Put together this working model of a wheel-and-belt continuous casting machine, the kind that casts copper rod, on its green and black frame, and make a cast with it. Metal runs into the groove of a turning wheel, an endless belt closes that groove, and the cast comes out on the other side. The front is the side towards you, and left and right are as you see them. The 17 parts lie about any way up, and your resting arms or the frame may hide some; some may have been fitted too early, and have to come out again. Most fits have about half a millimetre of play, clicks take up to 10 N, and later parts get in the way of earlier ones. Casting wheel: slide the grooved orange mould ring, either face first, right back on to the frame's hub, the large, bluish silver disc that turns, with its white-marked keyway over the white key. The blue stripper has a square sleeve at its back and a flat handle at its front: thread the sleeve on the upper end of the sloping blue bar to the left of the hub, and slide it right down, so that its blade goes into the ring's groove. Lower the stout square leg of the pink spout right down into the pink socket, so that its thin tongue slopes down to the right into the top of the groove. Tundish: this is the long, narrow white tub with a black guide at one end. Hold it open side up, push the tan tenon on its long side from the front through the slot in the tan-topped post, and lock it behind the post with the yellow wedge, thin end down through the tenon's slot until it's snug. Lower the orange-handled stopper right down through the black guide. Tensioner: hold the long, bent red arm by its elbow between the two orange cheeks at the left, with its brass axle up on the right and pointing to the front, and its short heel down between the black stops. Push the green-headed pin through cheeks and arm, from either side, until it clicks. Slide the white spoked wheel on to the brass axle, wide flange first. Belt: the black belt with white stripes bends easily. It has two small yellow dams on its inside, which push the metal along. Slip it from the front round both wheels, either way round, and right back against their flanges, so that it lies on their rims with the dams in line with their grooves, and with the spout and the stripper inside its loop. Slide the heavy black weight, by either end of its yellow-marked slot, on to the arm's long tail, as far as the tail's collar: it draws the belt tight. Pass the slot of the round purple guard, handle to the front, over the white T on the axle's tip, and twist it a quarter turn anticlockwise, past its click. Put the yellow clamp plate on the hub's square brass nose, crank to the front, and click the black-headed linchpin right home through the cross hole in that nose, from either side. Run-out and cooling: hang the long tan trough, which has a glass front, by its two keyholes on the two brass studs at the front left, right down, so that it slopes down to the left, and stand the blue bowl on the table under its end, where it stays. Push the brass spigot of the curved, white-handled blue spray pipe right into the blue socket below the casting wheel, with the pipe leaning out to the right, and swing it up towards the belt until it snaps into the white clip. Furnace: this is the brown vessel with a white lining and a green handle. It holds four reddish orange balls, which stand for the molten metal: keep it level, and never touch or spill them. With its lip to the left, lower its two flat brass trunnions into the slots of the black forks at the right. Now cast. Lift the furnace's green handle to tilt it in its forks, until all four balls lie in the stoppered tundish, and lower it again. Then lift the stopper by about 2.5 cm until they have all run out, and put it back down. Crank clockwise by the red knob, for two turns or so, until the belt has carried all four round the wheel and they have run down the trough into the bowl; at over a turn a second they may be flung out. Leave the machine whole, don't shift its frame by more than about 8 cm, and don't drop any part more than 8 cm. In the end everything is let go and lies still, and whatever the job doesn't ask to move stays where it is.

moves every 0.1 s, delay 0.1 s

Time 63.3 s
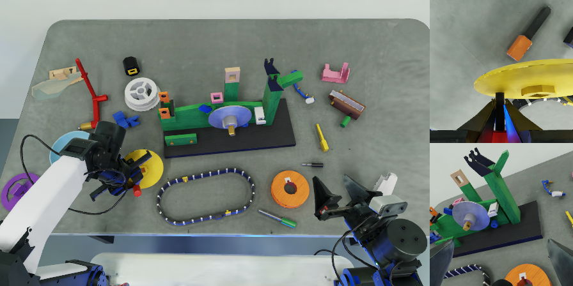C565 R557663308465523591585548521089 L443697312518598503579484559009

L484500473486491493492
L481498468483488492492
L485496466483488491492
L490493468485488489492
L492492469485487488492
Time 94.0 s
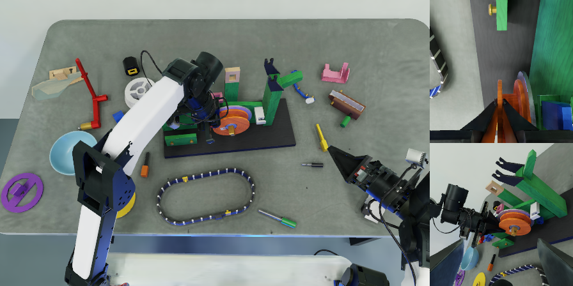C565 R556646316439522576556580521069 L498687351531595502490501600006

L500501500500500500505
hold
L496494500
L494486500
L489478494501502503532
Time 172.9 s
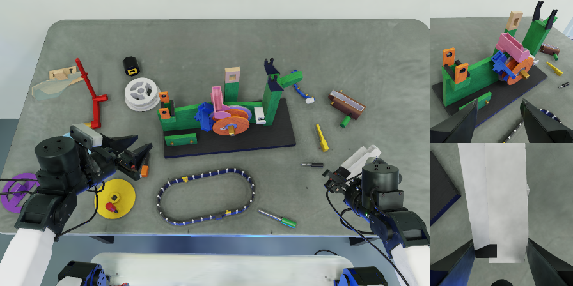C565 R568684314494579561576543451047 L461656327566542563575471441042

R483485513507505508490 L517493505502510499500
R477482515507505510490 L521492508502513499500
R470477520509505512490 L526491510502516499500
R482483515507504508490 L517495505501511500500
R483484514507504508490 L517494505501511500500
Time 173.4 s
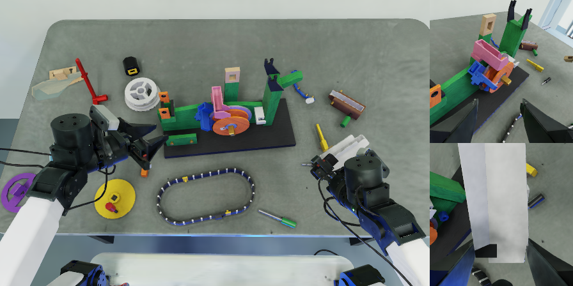C565 R557677320486572568566558452047 L469653331576540552564472428042

R477482516508504510490 L521494507501513500500
R470476520510505512490 L525494508501516499500
R482482514507504508490 L516497503500511499500
R483482514507504508490 L517497503500511499500
R477481516508504510490 L521495506500513500500
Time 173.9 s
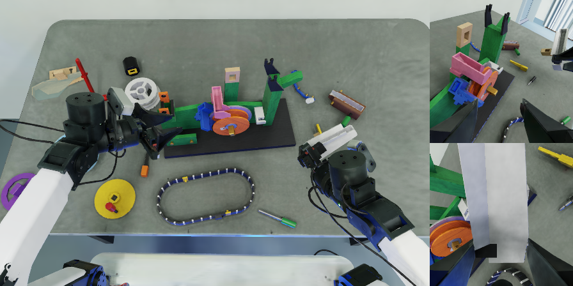C565 R548671325481563575556570455047 L478650334583539539551473418042

R470476519510505513490 L525494508501516500500
R481482514507504509490 L516498503500511500500
R482482514507504509490 L516498503500511499500
R477480515508504510490 L520496506500513499500
R470475518509504512490 L525494508500516499500
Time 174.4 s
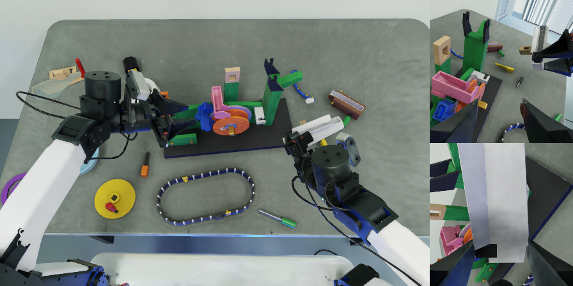C565 R536664331475552582542582461047 L487647339589538523534475409042

R481481513507504509490 L516498503499511500500
R482481513507504509490 L516499502499511500500
R478481515507504510490 L519497504499513499500
R474479516508504511490 L521497505499514499500
R483483511507503508490 L514500502499510500500
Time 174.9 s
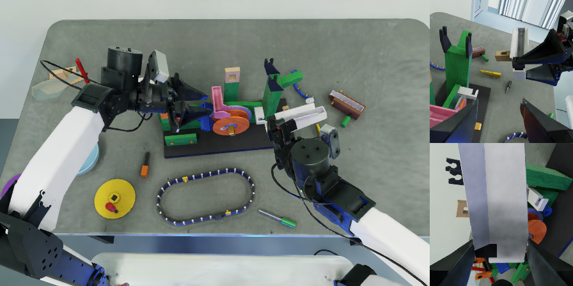C565 R525656338472540587528590468047 L496644342592538507517476404042

R487485509506503507490 L513501500499508500500
R487486509505503507490 L515502501499508499500
R487487509505502506490 L515503501498508499500
R490488507504502505490 L512503501498506499500
R492490506504502504490 L509502500498505499500
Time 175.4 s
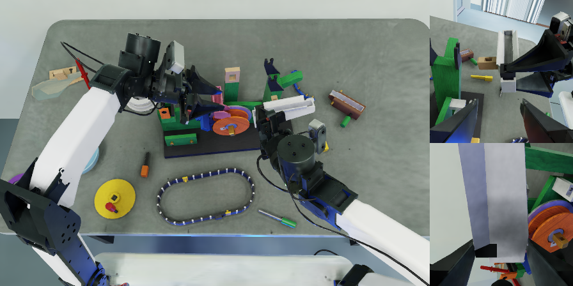C565 R519652341471532590519594473047 L502643344592538499508478403042

R493491505503502504490 L509503499498504499500
R493492504503501504490 L509506498498503499500
R493492504503501503490 L509506498
R493492504503501503490 L509506500
R495493503502501503490 L507508500
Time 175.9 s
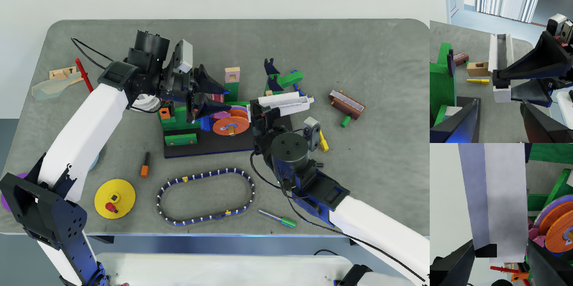C565 R516650343471528591515596475047 L506643343593537496504479402042

R497495502 L504508501497500500500
R499496501 L502507501497500501500
R499497501 L501506501
R499497501 L501506501
R499497501 L501505500
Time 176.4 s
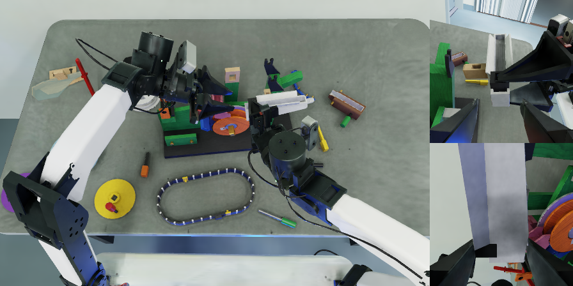C565 R515649343471528592513596475047 L507643343593538496504477403042

R500497501 L500506500
R500497501 L500506500
R500498500 L500505501
L500506500
L500506500
L501505501
L501505501
L500505501
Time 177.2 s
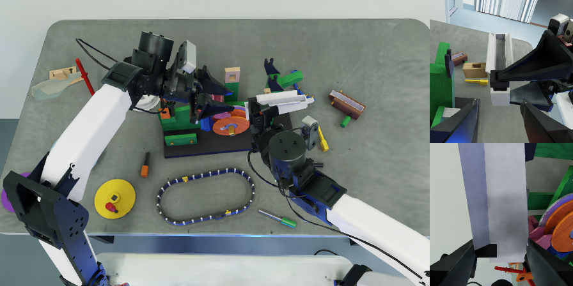C565 R515649343471527592513596476047 L507643343593538495504477403042

L500505500
L500506500
L501505501
L501505501
L500506500
L500505500
L500505501
L500505501
L500505500
L501505500
L501505501
L500505501
L506507501
L512509500
L519511500
L520512501
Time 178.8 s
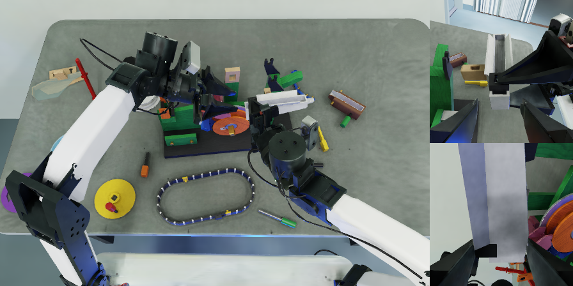C565 R515649343471527592513596476047 L510644343593538495504478402042

L517512502
L513511502
L511511501
L510510501
L509510501
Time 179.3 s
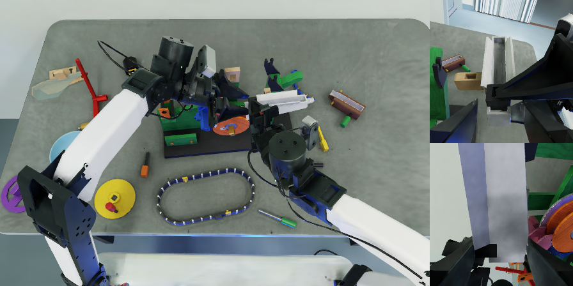C565 R515649343471527592513596476047 L516646343593538495504478403042

L506509501
L506509501
L507509501
L508510501
L506508500498501500460
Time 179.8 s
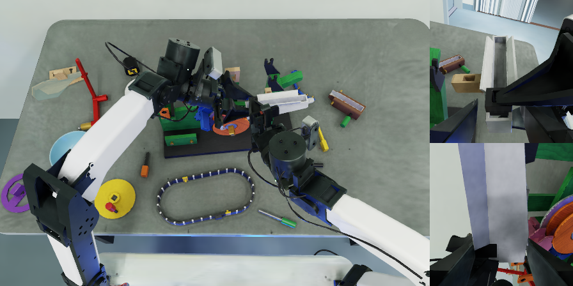C565 R516648343472526592513596476047 L519648343592538495504478403042

L503507501498501499460
L501506501499500500471
L501505500498501500477
L501505500498500500477
L501505500498500500477
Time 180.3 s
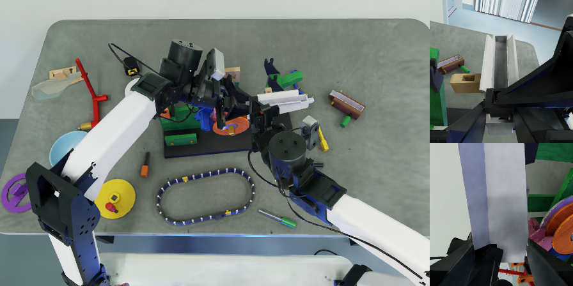C565 R516648344472526592513596476047 L520648343593538495504478403024

L501505500
L501505500
L501505500
L501505500
L501505500
L501504500
L501504500
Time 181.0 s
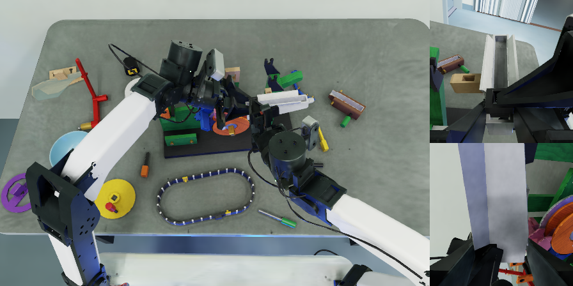C565 R516649343472527592513596476047 L520649343593537495504477403024

L501503500
L501503500
L501503500
L501503500
L501503500
L501503500
L501503500
L501502500
L501502500
L501502500
L501502500
L501502500
L500502500
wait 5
R500500501
R501501501500500500490
R501501501500500500516
R501501501500501500516
R501500501500501500513
R506504502499503498500 L500497500
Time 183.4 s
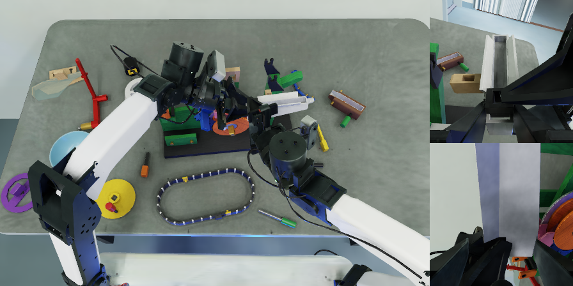C565 R515648343469526591512597477061 L520650343592538495505475403024

R506504502499503498500 L500496500
R506504502499503498500 L500497500
R506504502499503498500 L500497500
R506504502499503498500 L500497500
R506504502499503498500 L500497500
R508502494499503498500 L500497500
R510499487499503499500 L500497500
R513496476499502499508 L499496500
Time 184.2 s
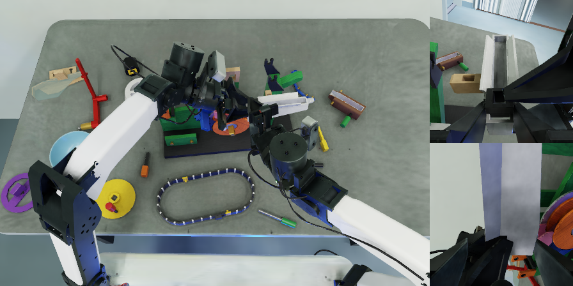C565 R516648341470526592512596476061 L520650342592538494504475403024

R515495470499502498509 L499497501
R522503475500500491505 L493501504503500501490
R529514484501498483500 L488504508505499502490
R532519489501496477500 L480510513509498504490
R530518489502494476500 L474513517511497505490
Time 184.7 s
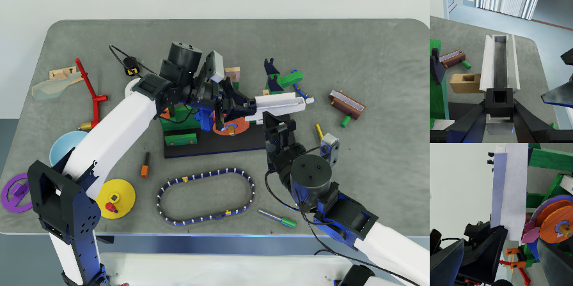C565 R525646331470527591524595480069 L517653345591541497506480402024

R530518488502493476500 L470515518512498506490
R530518488502493476500 L469513518513498506490
R530517488502493476500 L473511513511499506490
R530517488502493476500 L477509509510499505490
R530517488501493477500 L485503508507500503490
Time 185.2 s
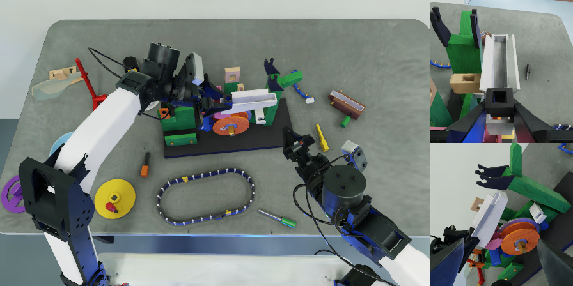C565 R538651325470532590555583489069 L504661353586550508511496401024

R530517488501493477500 L491499511504500501490
R529518487502493477500 L495498508
R529518486502492476500 L498498503
R529517487502492476500 L498498500
R528516487501493478500 L498498500
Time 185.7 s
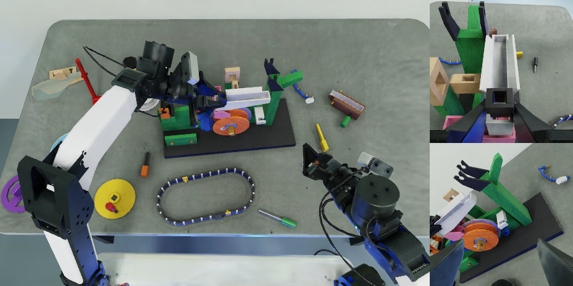C565 R552657320473538589580561499069 L502661355586550509511500401024

R518512491500495485500 L498498500
R515511492500495487500 L498498500
R516511492501495487500 L498498500
R516511492501496487500 L498498500
R509508494500497491500
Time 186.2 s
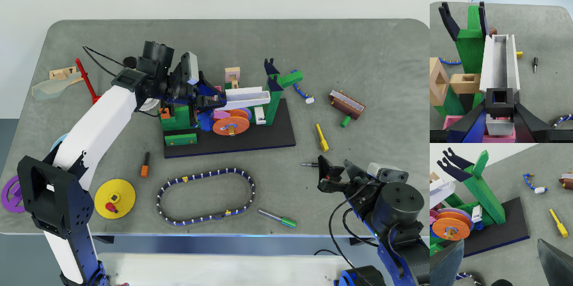C565 R560660316476541588590543505069 L502661355586550509511500401024

R508507495499497493500
R509507495500498493500
R509506495500498493500
R508506496500498494500
R506506497499498495500
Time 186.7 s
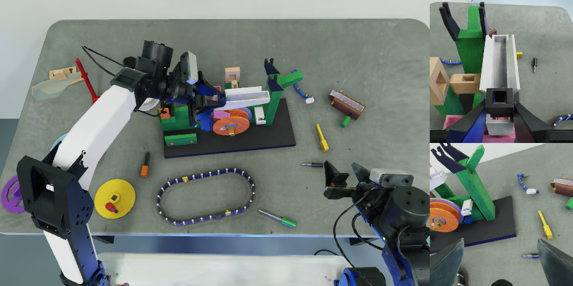C565 R564662315477543587594534508069 L502661355586550509511500401024

R505506496500498495500
R506506496500498495500
R506506496500499496500
R503505497
R501504498
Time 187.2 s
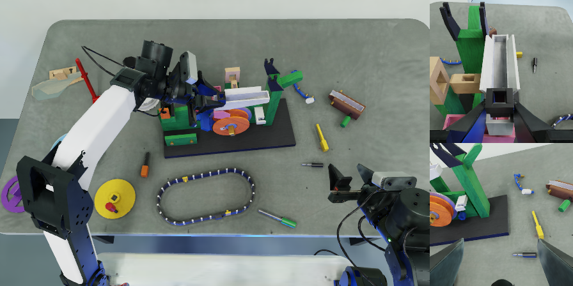C565 R566663314477543587595529511069 L502661355586550509511500401024

R501504499
R501504499
R501504499
R501504499
R501504499
R501502499
hold
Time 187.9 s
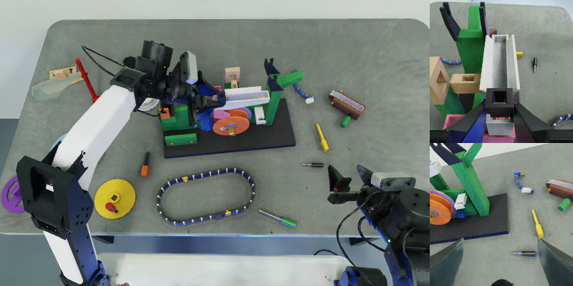C565 R566663314477544587595528511069 L502661355586550509511500401024

hold
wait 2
L499498503501500500490
L497495505
L497495506502500500490
L499498505
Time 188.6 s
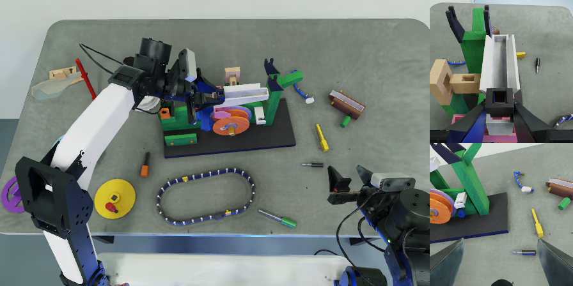C565 R566664313477544587595528511069 L500659357586550512512502401024

L500500503
hold
hold
hold
hold
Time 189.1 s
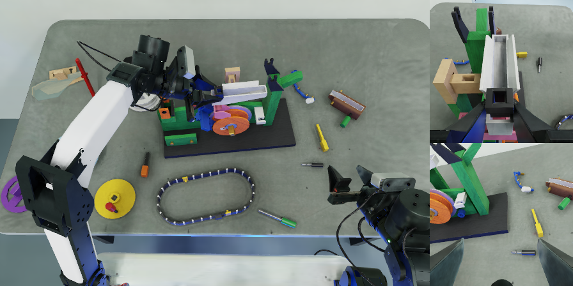C565 R566664313477544587595528511069 L500659358586551511512502401024

hold
L502501500
L502501500
L502501501
hold
hold
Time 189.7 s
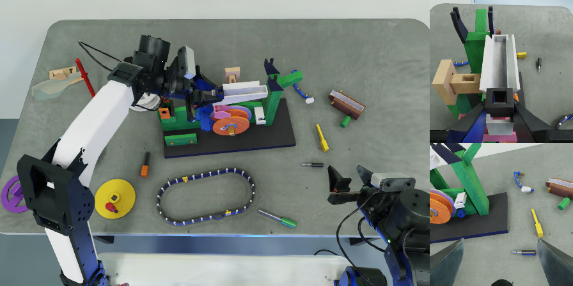C565 R566664313477544587595528511069 L501659358586550511511502401024

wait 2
L500500502
L500500504
L499500505
L498499505500499500490
L498499505
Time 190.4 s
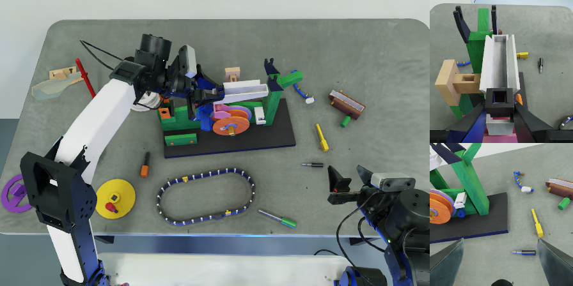C565 R566664313477544587595528511069 L501660359586550510511501401024

L497499507501499500490
L497499509
L498499509
L498499506
L498499505
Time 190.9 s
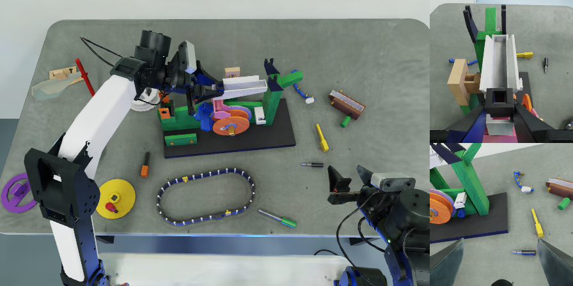C565 R566664313477544587595528511069 L501660363586550512512502401024

L498498506
L498498505
L498498505
L498498506
L498498505
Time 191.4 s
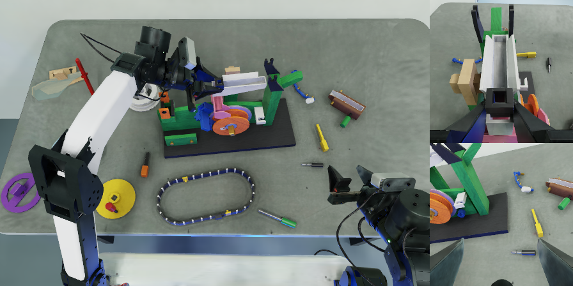C565 R566664313477544587595528511069 L501660366586550512513502401024

L498498505499501499490
L498498506
L498498504
L499498502
L499498502
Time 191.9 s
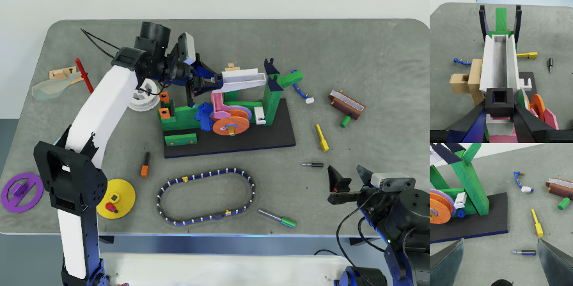C565 R566664313477544587595528511069 L500660367586550510512501401024

L499498502
L499498502
L499498502
L499499502
L499499502
L499498502
L499499502
L499499501
L499498502
L499498502
L499499502
L499499501
L499498502
L499498502
L499499501
L499499502
L499499502
L499498502
L499499502
L499499502
L499499501
L499498502
L499498502
R502505504497499498463 L499499501501500500515
R503510508495499497463 L499499501501500500515
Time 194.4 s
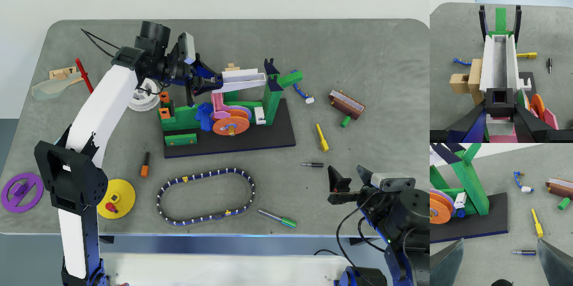C565 R566664314477545587596528511057 L500660367586550510511500401025

R506519514492498494476 L499499501501500500513
R507523518490496492494 L499502498
R509526522489495490500 L494499497
R509528523488495490500 L488496496
R507522518491496492500 L489496495
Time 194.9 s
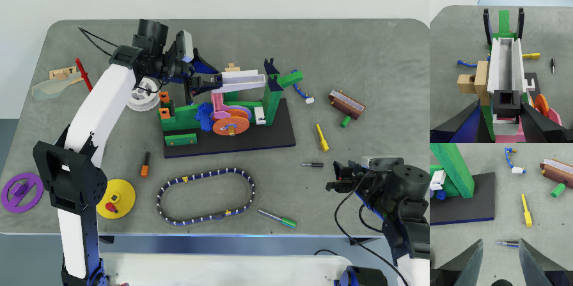C565 R570676322479563575597519512033 L498658369586549512512503401038

R508522518491496491500 L483494491498499500532
R509524521490496490500 L477491489498497499532
R508523519490496491500 L479492489498497499519
R508524519490496491500 L480498485497492498500
R508526521489495491500 L480505478496488497500
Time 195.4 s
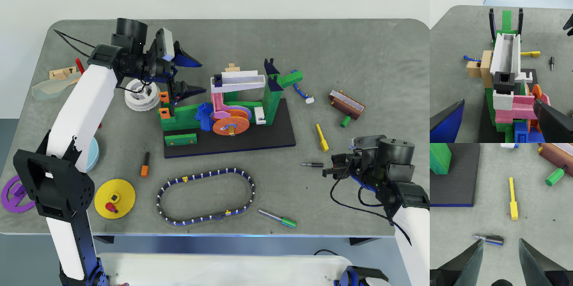C565 R574686330485577562599508514033 L489655365586549516518501402069

R507524516491496492500 L484502483497488497500
R506523515492497493500 L481501484498485497500
R504524517492497494500 L476506480496482497500
R503518513495498496500 L482504485497487498500
R500514508498499498500 L481502486497486497500
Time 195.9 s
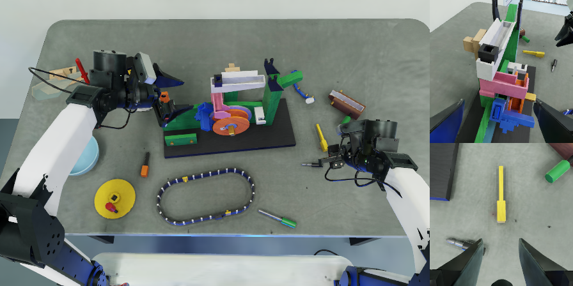C565 R577698337491586549598500518033 L479656356583545533538497408069

R498512508 L477507480496483497500
R497511506 L483504484497487498500
R498506503 L481502486498486497500
R499503500 L476507480496483497500
R499503499 L481505484496486498500
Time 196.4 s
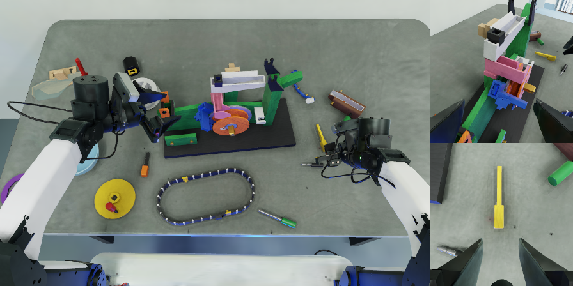C565 R577700339491586550598499519033 L470658347576543548557491418069

R499503499 L481503485497486497500
R499503499 L476507479496483496500
R499503499 L481505484497487497500
R499503499 L480504484497486497500
R499503499 L475507479496483497500
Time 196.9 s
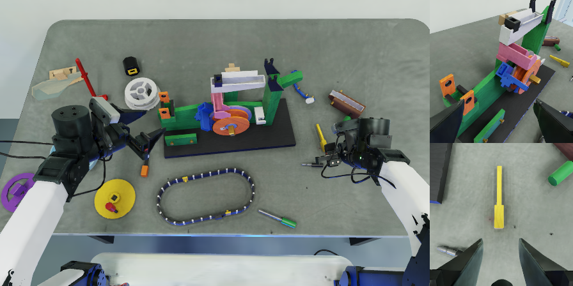C565 R577700339491586550598499519033 L461659339567541561572486432069

R499502500 L481505483496486498500
L480507483496486497500
L475510478495483496500
L480508483496486497500
L480508483495486497500
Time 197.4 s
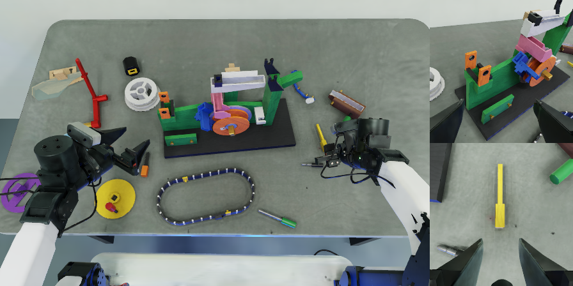C565 R577701339491586550598499519033 L451659330554540574584480450069

L475509478495483497500
L480508481496486498500
L482509484496488497500
L482510484496488497500
L482509484496487497500
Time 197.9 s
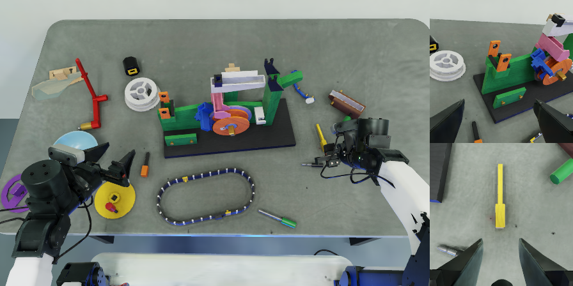C565 R577701339491586550598499519033 L442661323540541582591475468069

L488506490497492499500
L489507491496493499500
L490507490497493499500
L491506490498493499500
L491506492498494499500
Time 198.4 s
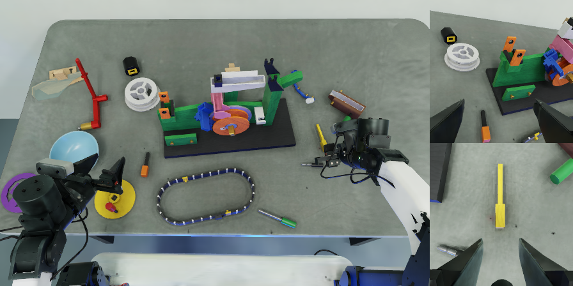C565 R577701339491586550598499519033 L438662319532542585594472478069

L492506494498495499500
L493506494498495499500
L494506493498495499500
L493506493498495499500
L494505495498496500500
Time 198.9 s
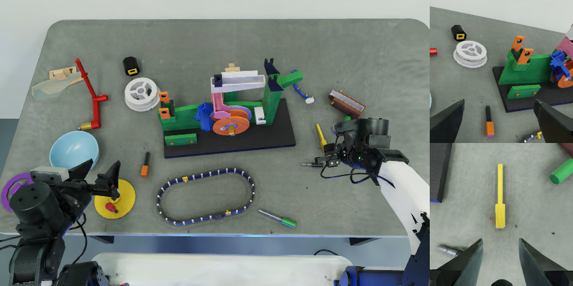C565 R577701339491586550598499519033 L435662316528542586594471484069

L497505497498497500500
L498504498
L498503498
L498503498
L498503498
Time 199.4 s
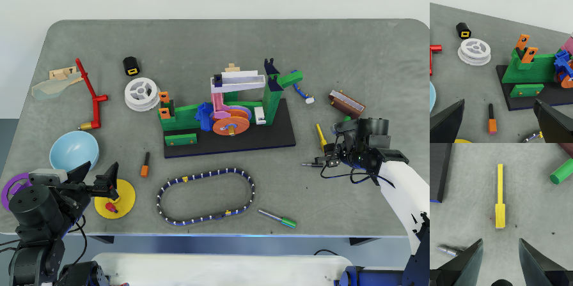C565 R577701339491586550598499519033 L435663316527543586594470486069

L498503498
L499503498
L499503498
L499503499
L499503499
L499502499
L499502499
L499503499
L499502499
L499502499
L499502499
L499502499
L499502499
L499502500
L499502500
L499502499
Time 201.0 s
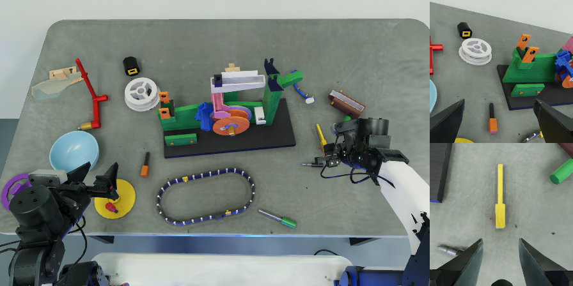C565 R577701339491586550598499519033 L435663316526543586595470487069

L499502499
L499502499
hold
hold
hold
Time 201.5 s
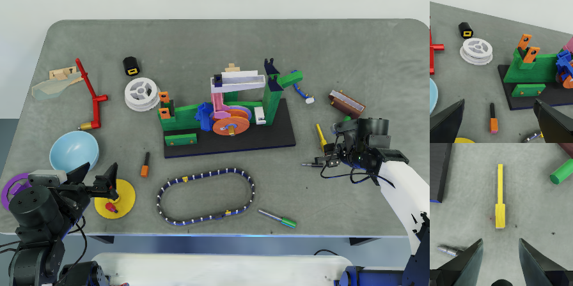C565 R577701339491586550598499519033 L434663316525544586595470487069

R499507504
R498513509500499501500
R498516511
R498513510
R497510508
R497508506
